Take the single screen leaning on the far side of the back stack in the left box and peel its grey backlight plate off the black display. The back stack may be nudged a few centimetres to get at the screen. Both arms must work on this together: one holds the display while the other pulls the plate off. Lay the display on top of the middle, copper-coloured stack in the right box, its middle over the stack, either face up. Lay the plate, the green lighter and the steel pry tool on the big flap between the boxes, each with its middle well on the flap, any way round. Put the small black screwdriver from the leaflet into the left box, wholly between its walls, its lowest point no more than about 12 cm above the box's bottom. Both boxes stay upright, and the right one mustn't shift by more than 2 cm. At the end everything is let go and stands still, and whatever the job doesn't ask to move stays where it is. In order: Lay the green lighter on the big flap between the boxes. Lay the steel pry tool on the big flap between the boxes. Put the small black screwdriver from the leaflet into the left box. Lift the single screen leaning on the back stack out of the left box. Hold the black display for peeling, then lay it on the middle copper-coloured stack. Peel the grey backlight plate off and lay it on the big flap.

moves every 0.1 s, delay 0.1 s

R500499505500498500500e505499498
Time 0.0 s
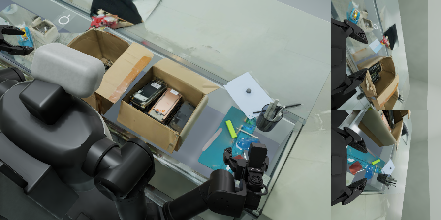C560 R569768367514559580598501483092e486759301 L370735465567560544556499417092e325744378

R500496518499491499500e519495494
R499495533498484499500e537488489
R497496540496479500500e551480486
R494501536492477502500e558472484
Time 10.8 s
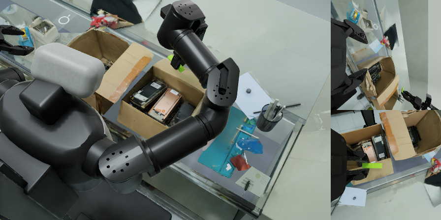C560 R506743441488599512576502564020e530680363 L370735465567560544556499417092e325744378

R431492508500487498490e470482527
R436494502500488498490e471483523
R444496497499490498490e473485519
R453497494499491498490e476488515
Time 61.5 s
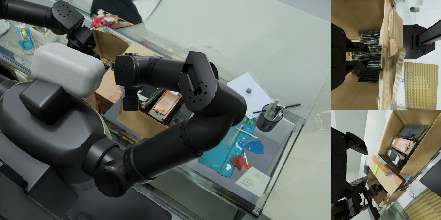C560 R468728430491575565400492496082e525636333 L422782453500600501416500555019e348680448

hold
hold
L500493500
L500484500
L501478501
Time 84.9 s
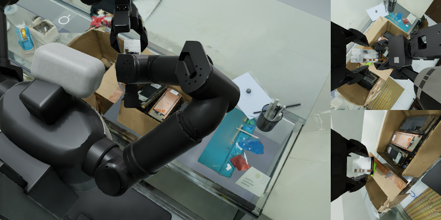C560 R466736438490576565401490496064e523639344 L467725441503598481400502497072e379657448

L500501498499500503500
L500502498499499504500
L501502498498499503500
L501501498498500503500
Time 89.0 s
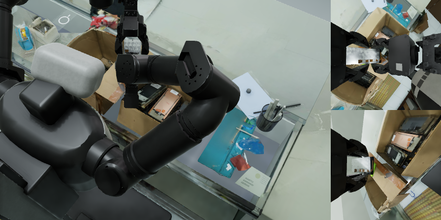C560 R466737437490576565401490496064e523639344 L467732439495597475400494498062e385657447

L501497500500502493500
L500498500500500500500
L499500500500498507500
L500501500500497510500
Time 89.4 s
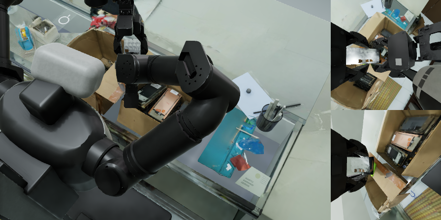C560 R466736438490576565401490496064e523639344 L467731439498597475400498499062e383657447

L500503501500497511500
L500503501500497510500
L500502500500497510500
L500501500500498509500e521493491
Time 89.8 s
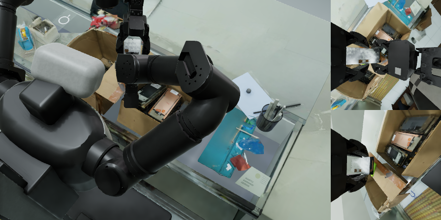C560 R466736438490576565401490496064e523639344 L467732439485596475402483495062e392656445

L500501500500498508500e520492490
L500498501501499505500
L500496500
L501494499500500497500
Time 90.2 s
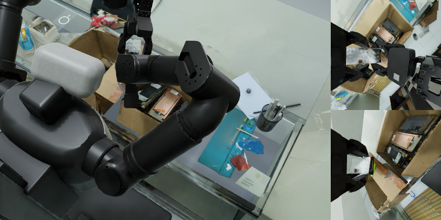C560 R466737438490576565401490496064e523639344 L467731439477594475404474493062e397654443

L501493499500501494500
L501490498500502492500
L502489497500502492500e485489498
L501493498500501495500e491491497
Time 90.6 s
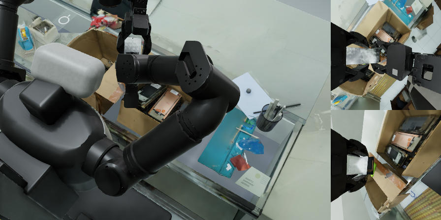C560 R467736438490576565401490497064e523639344 L468728438485596475402483495062e394653443

L500497500
hold
hold
L501485517
L503471534
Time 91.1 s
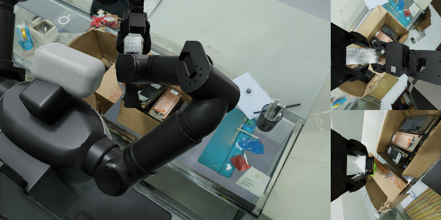C560 R466736438490576565401490496064e523639344 L467727439486596475401484495062e392651443

L504479526
L503494508
hold
hold
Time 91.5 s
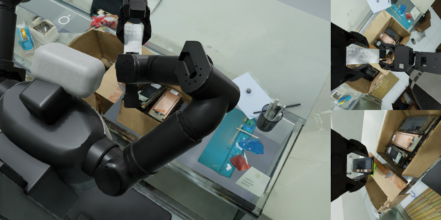C560 R466736438490576565401490496064e525640342 L468720446487596475401485495062e393652443

hold
R524517489494507500490e507504494
R571554457481521502490e521515481
R597582421470532504490e531524470
R573571422473527505490e526522474
R529533459487512503490e511511488
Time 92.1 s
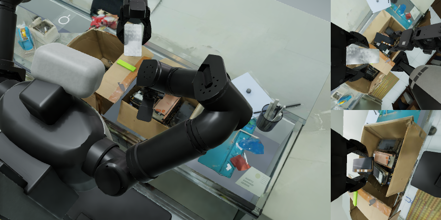C560 R492757418503591542405490528064e531645337 L468720446487596475401485495062e393652443

R508508491497503500490
R502501500
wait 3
L503507501498497498500e497504503
L508523504492488493500e488514510
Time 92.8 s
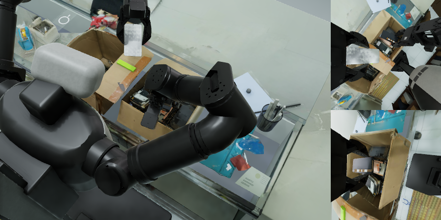C560 R497762411505593536407491535064e533647334 L469721446488596475401486494062e392653443

L511541510487478488500e477525517
L507552517486472488500e470531519
L501551519488473491500e471529515
L497536514492482495500e480520509
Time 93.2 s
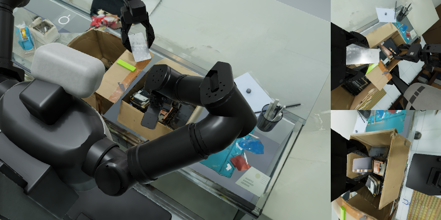C560 R497763411505593536407491535064e533647334 L474738452517590459408500461062e385661449

L496516505497492499500e491509504
L499504500
hold
hold
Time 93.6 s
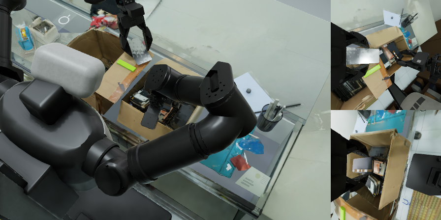C560 R497763411505593536407491535064e533647335 L473742454521588458411500455062e381665450

hold
R500506500 L500502500
R500512500 L499503500
R499512499 L499503500
R499512499 L499504500
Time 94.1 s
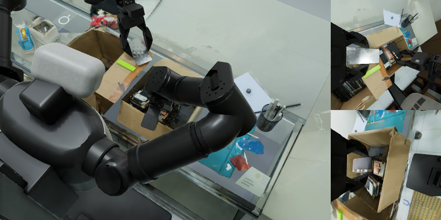C560 R497765412505593536407491536064e533648336 L473743454521589459411500454062e381665450

R499514500 L499504500
R499513499 L499504500
R499513498 L499504500
R500513500 L499505500
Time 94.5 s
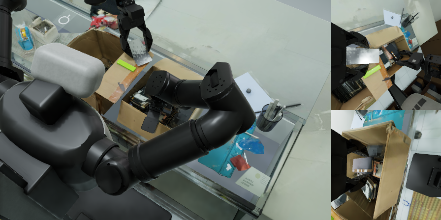C560 R497770412505593536407491535064e534651339 L473744454521589459411500454062e381666451

R499513499 L499504500
R499513499 L499504500
R499514499 L499505500
R499512499 L499505500
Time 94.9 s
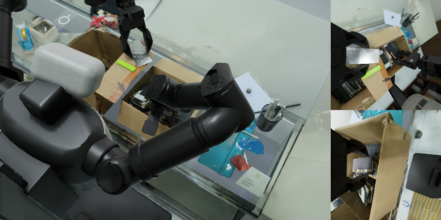C560 R497776411505593536407491535064e534654342 L473746454521589459411500454062e381666451

R499508500 L499505500
R499506500 L499505500
R500503500501500501514 L499504500500500500514
R500501500500500501507 L500502500500500500510
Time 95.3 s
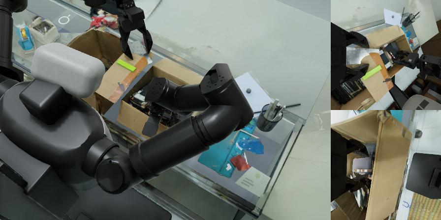C560 R497779411505593536407491535064e535656343 L473747454521589459411500454063e381667451

L499501500500501500508
hold
R498499501
R498499500
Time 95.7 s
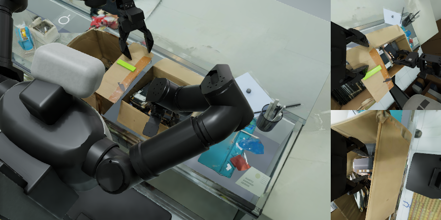C560 R497779411504593535407491536071e535655343 L473747454521588458411500455072e381667451

hold
R499491500 L499493500
R499483501 L500485500
R499463503 L501474501
R499447502 L502467500
R500438506 L502463501
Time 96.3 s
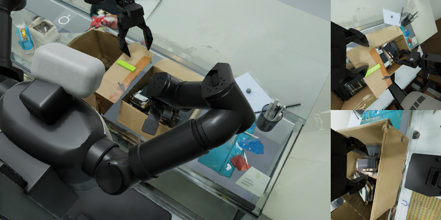C560 R497770410504594534407491536071e534651338 L473741453520588458410499455072e381665450

R501438506 L502463501
R502461506503499499500 L502478501
R502484506503500499500 L502492501
hold
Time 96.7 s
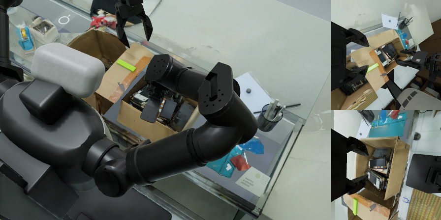C560 R497751411504593536407491535071e531642328 L473730454521589459411500455072e380660449

hold
hold
hold
hold
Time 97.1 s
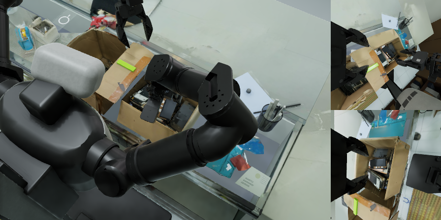C560 R497751411504593536407491536071e531642328 L473730454521589459411500455072e380660449

hold
hold
hold
hold
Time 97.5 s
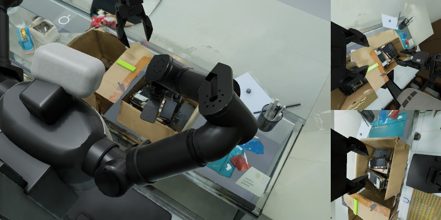C560 R497751411504593536407491536071e531642328 L473730454521589458411500455072e380660449

hold
hold
hold
hold
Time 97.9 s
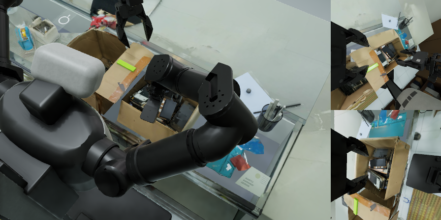C560 R497751411504593536407491536071e532642328 L473730454521589458411500455072e380660449

done
